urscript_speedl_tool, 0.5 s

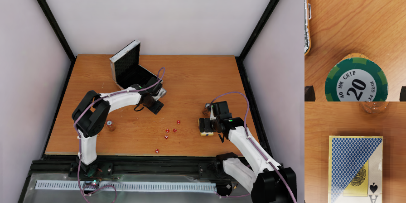R 283 853 385, -2 90 44, 100 0 5, 84. L 5 872 508, 27 92 29, 74 0 -67, 66. Camera 934, -1 85 52, 100 1 0

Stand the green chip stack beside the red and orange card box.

speedl(in_tool([-0.001, 0.000, -0.014, -0.01, 0.00, -0.01]), a=5) # right
rq_move(15) # right
speedl(in_tool([0.001, 0.000, 0.011, 0.00, 0.00, 0.00]), a=5) # left
rq_move(66) # left
